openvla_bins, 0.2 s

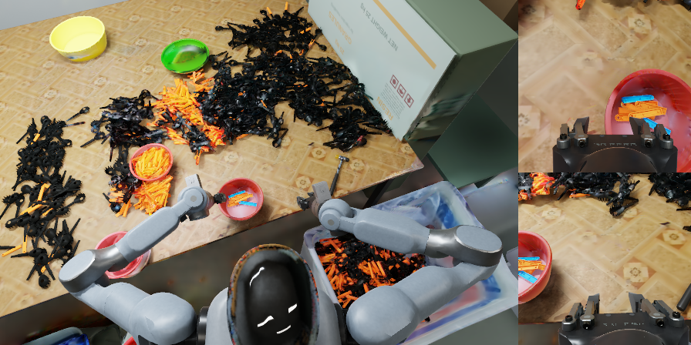R 169 90 1251, -20 -12 97, 94 -31 15, 41. L -168 118 1305, 13 11 99, 93 -36 -9, 59. Camera 1293, -2 -48 -87

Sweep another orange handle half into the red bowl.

128 128 128 128 128 128 100 125 126 108 128 128 128 149
